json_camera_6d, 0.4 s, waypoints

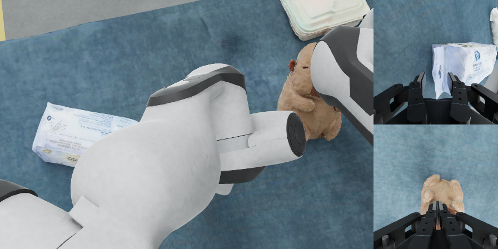R 291 -61 848, 0 35 94, -92 36 -14, 1. L -46 57 958, -66 13 74, -72 -39 -58, 37. Camera 1003, 0 -35 -94
{"right": {"position": [0.291, -0.061, 0.848], "rotation": [0.386, 0.865, -0.321, -0.922, 0.361, -0.138], "gripper": 0.001}, "left": {"position": [-0.046, 0.057, 0.958], "rotation": [-0.214, 0.913, -0.348, -0.720, -0.388, -0.576], "gripper": 0.037}}

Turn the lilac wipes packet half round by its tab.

{"right": {"position": [0.291, -0.051, 0.844], "rotation": [0.386, 0.865, -0.321, -0.922, 0.361, -0.139], "gripper": 0.000}, "left": {"position": [-0.068, 0.061, 0.993], "rotation": [-0.218, 0.915, -0.338, -0.688, -0.390, -0.612], "gripper": 0.037}}
